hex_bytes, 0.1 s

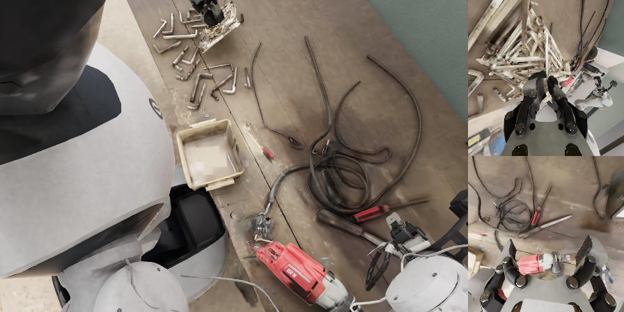R 334 555 30, 44 82 36, 65 -1 -76, 120. L -41 667 639, 57 70 -42, 67 -70 -26, 3. Camera 775, 0 94 33, 100 0 0

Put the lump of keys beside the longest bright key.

80080080080080080000081181B85B8C07BE7E8FFF
